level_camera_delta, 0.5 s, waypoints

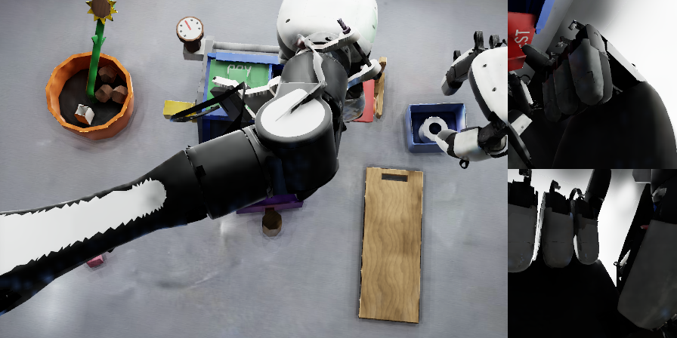R 229 770 289, -75 64 18, -9 17 -98, 41, tips 43 107 69, 46 41 75, 27 74 5, 40 74 -9, 51 73 -27. L 96 702 292, 65 75 -9, 8 4 100, 18, tips 36 -95 68, 35 -49 69, 12 -75 5, 24 -76 -10, 38 -78 -26. Camera 890, 0 96 27, 100 0 0

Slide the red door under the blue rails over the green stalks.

R500500500500500500499t500499500i500501500 L465500504501499502482t500500500
